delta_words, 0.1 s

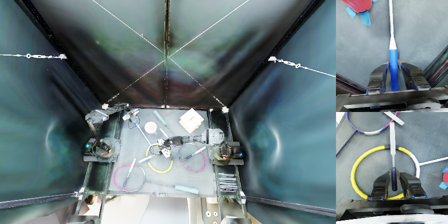R -60 1202 217, -54 80 -26, -42 2 91, 17. L -288 1225 516, 20 94 -26, -81 1 -59, 23. Camera 1242, 2 89 45, 100 -2 0

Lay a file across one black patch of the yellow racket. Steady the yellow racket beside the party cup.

R down 10 near 2 tipright 1 close 17 L close 23
